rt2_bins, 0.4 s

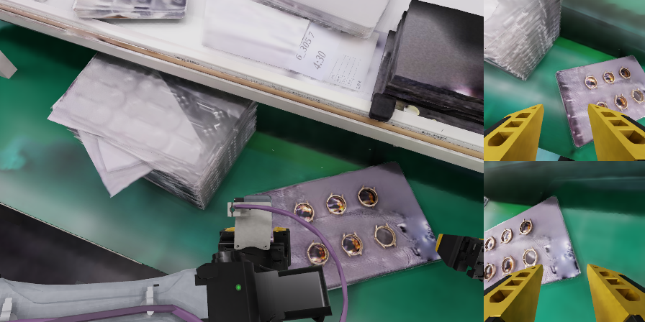R 374 -337 80, 52 40 -76, 31 -91 -26, 57. L 234 21 142, 68 14 -72, 33 -94 13, 57. Camera 103 -1 697, 41 16 -90, 37 -93 0

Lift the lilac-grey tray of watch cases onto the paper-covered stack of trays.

0 162 152 102 142 117 148 104 125 105 73 121 109 150 105
